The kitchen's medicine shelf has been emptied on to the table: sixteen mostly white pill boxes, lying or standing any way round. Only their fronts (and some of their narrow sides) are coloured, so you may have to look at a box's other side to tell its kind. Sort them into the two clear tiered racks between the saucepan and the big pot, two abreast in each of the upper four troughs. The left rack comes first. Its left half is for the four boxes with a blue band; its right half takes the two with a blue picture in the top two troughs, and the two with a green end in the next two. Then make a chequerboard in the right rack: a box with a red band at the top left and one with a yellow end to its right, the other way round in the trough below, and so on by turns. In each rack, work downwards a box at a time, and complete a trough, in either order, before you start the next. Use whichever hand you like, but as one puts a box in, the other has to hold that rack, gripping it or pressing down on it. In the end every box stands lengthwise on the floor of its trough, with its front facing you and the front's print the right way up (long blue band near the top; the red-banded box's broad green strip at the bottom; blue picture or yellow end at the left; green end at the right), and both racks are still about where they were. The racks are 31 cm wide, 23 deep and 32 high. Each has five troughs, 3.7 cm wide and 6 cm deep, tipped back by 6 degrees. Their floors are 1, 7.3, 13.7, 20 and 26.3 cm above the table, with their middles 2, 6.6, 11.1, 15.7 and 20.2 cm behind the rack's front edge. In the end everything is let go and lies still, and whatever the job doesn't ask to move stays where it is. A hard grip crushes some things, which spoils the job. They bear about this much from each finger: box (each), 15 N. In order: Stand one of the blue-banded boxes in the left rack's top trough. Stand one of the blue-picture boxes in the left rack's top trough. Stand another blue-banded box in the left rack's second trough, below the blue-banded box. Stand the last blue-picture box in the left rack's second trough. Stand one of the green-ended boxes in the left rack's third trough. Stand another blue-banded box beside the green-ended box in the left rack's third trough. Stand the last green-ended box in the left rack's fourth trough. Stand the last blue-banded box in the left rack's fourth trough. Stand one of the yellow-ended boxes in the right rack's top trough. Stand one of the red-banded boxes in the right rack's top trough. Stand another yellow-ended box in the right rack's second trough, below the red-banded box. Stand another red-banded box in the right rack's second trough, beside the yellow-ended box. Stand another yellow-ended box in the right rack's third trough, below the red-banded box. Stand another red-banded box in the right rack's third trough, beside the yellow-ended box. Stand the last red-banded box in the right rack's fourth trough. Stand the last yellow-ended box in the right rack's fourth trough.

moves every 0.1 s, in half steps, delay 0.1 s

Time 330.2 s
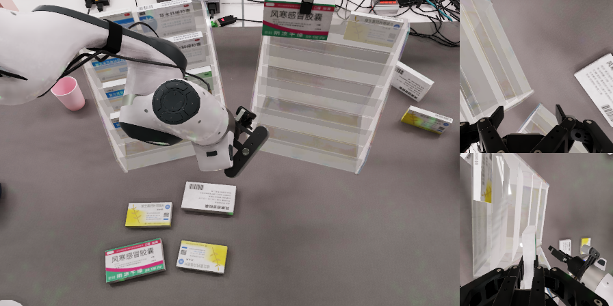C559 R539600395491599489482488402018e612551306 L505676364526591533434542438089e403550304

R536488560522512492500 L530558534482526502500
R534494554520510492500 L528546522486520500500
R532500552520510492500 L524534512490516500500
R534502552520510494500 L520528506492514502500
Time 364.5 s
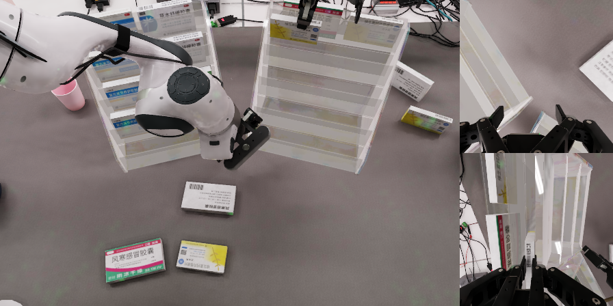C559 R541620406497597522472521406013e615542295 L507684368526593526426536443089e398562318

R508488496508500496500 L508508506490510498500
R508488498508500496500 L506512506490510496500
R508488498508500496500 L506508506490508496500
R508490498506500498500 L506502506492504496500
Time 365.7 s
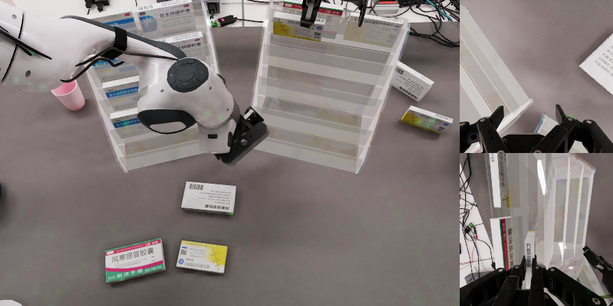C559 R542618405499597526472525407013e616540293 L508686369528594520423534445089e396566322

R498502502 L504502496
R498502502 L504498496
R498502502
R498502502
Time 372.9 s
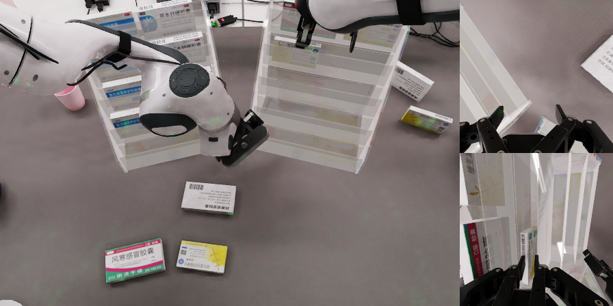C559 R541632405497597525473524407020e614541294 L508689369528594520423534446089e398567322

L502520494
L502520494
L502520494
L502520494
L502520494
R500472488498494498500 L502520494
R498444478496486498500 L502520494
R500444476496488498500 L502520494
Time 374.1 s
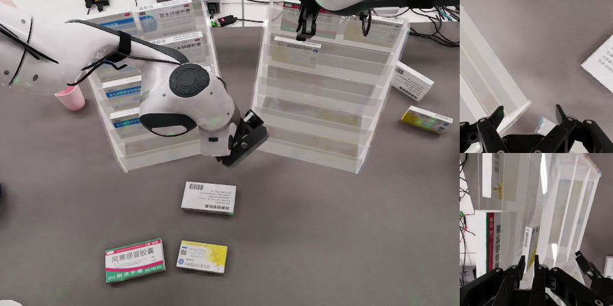C559 R540625401496598521492521403020e615541293 L508689369528594520423534446089e398567322

R492498448484452492500 L502520494
R492500450484450492500 L502520494
R492502454486454494500 L496492486494496498500
R492502458486456494500 L488464478492490498500
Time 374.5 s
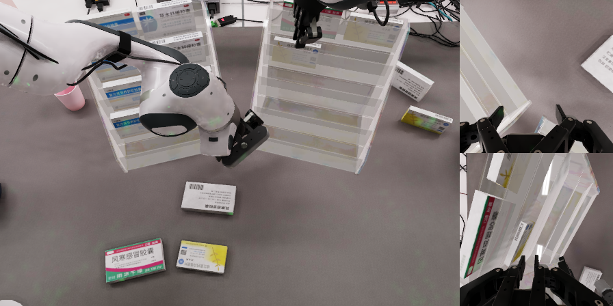C559 R538626396496599514519514403020e615540293 L508689369528594520424534445089e397567322

R494502464488464496500 L484448476490488496500
R492504462486462496500 L464446456484476496500
R490506460486458496500 L440448442478466496500
R486510458484454496500 L420458426474460498500
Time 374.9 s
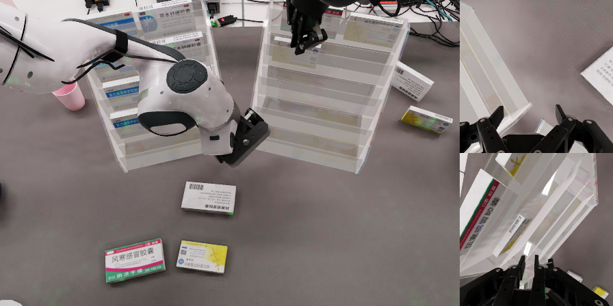C559 R537626391495600508540509409020e615541293 L508686366529594517431533436089e395565321

R484510458484452498500 L410466418474458500500
R484512458484450500500 L408472414474456500500
R486512460484450500500 L410476414474454498500
R488512460484450500500 L414480414474454498500
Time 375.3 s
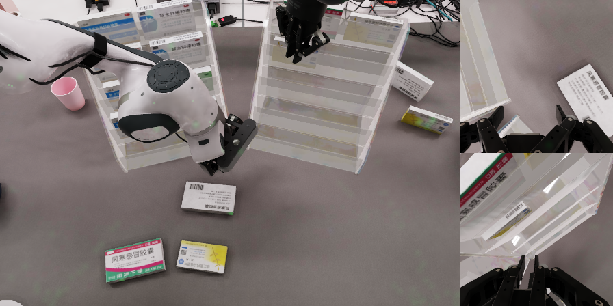C559 R535628387495600502560504420020e615541294 L499685356527596510445524420089e390559318

R486510458484450502500 L414482416476454498500
R484510458484448504500 L416488418476454500500
R486510458484448504500 L416494418476454502500
R486510458484450504500 L424510426476454502500
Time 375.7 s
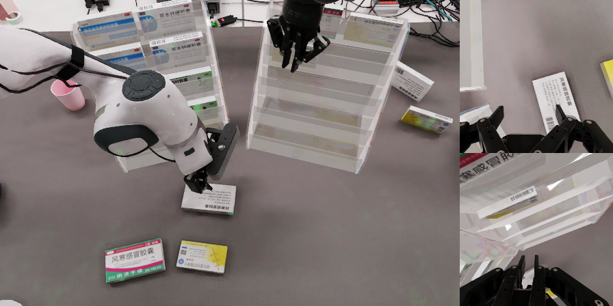C559 R532630381494600493582501442020e614543296 L488686343527596502469510405089e385553314

R486510458484450504500 L430522434476454502500
R484510458484450506500 L450514456484468502500
R484512458484450508500 L468502476492480500500
R486512458484450510500 L482490492498490500500
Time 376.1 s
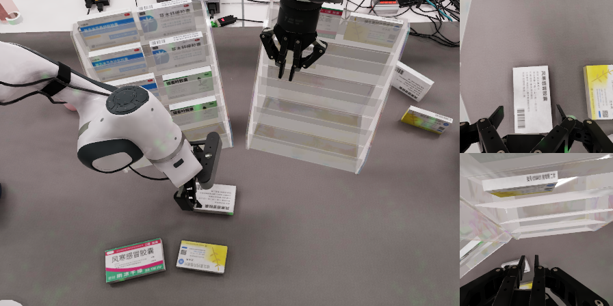C559 R530633376494599485594501467020e614544298 L480691335525597496486499401089e383551313

R486512458484450510500 L488484498
R488510456484450510500 L490482498
R486510456484450510500 L490482498
R486508456484450512500 L490484498
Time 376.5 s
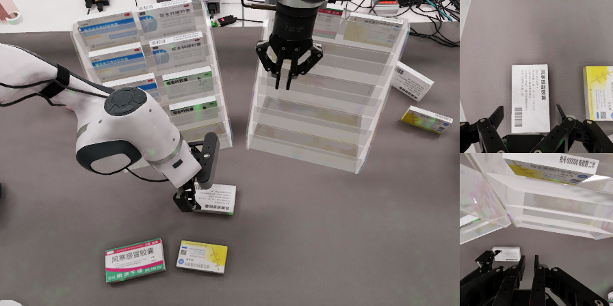C559 R529635372493597479599505490020e614545300 L480691336526597495488499401089e383551312

R484508456484452512500 L490486498
R486510456484452514500 L492490498
R486510456484452516500 L496494498
R486510456484452516500
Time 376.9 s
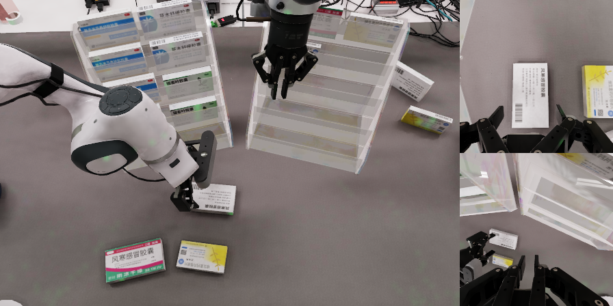C559 R526637367493595471598512516020e613547303 L479689335525597497489500401089e382549310

R486508456484452516500
R486508456486452518500 L504502500
R484508456486452518500 L504502500
R486508456484454520500 L504502500
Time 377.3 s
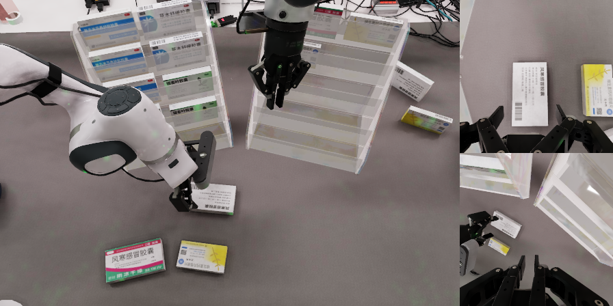C559 R524640362492593463587524543020e613550306 L478689335525597497489500401089e382548309

R486508454484454520500 L504502500
R486508456484454522500 L504502500
R486508456484454522500 L504502500
R486508456484454522500 L504502500
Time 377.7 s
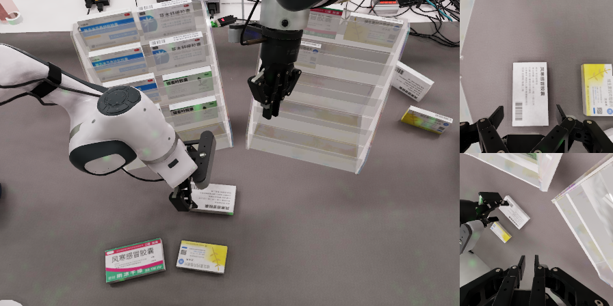C559 R521642357491590456571536561020e613552308 L478689335525597497488500401089e382548309

R486508454484454524500 L504504498
R486508454484454524500 L504504498
R486506454484456526500 L504504498
R486506454484456526500 L504504500
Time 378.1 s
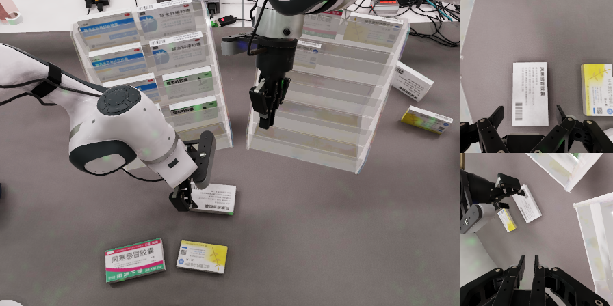C559 R519644352491586449548548573020e613555311 L479689335525597497488500401089e382548310

R486506454484456526500 L504502500
R492502462488470518500e496512510 L504502502
R492500464488474518500e496510508 L504500504
R494498466490474516500 L502500504
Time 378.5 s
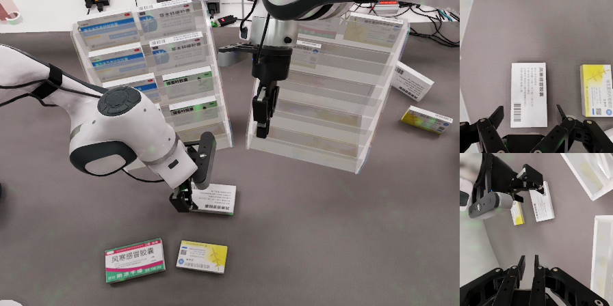C559 R517646349490582444527557578020e613558314 L479689335526597496489499401089e382549310

R494498466490474516500 L502500504
R496498470492480510500
R494498470492482510500
R494498468490482510500
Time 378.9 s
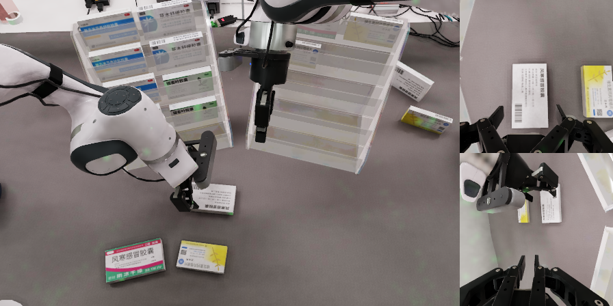C559 R516647347490580441515560579020e612559315 L479689335526597496489499401089e382549310

R494498466490480512500
R496498468490480512500
R498496472490486508500
R500494478492490504500
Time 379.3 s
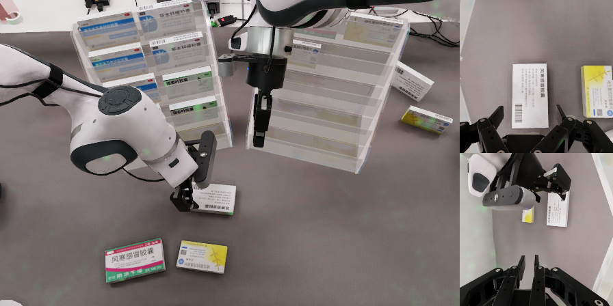C559 R515648344490578439502562579020e612560316 L479689335526596496489499401089e382549310

R502492482494496500500
R504490482494496500500
R504490482494498498500
R504490482494498498500
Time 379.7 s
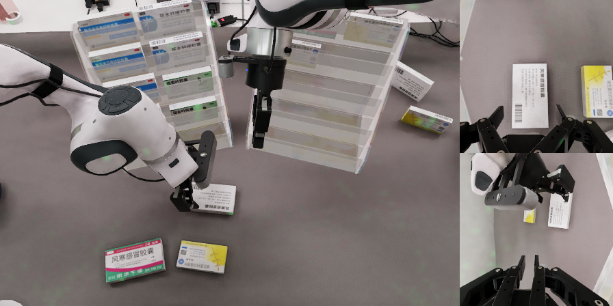C559 R515648344490578438500563578020e612561316 L479689335526596496489499401089e382549310

R502492486
R500496490
R500498494
hold
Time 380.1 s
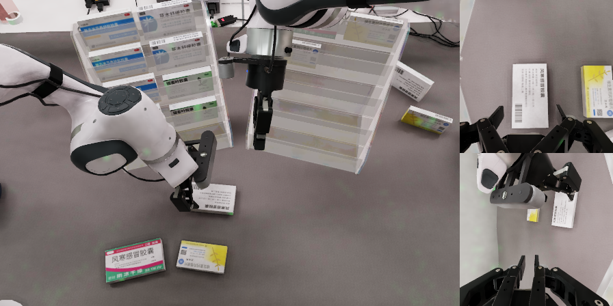C559 R515647342491576436499564577020e612561317 L479689335526596496489499401089e382549310

hold
hold
hold
hold
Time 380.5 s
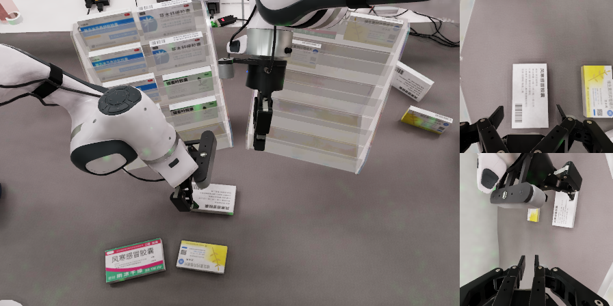C559 R515647342491576436500564576020e612561317 L479689335526597496489499401089e382549310

L504512502
L510526502
L514534502
L518534502
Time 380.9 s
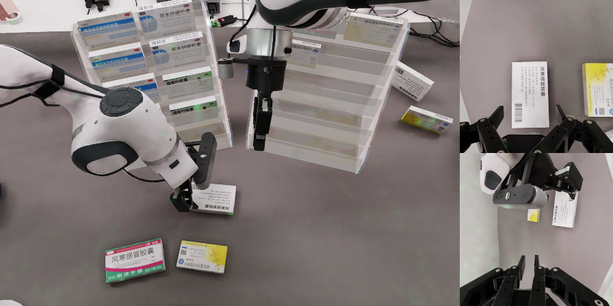C559 R515647342491576436500564576020e612561317 L479692335524597497487500401089e384550311

L520530500
L518518500500494496500
L516512502500494496500
L516510502502494496500
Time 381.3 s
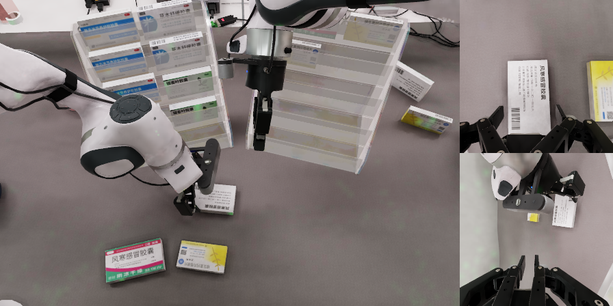C559 R515647342491576436500564576020e612561317 L480696335523597496486499401089e387553314

L516510504502494496500
L516512502502494494500
L516510500500494494500
L514506500500496494500
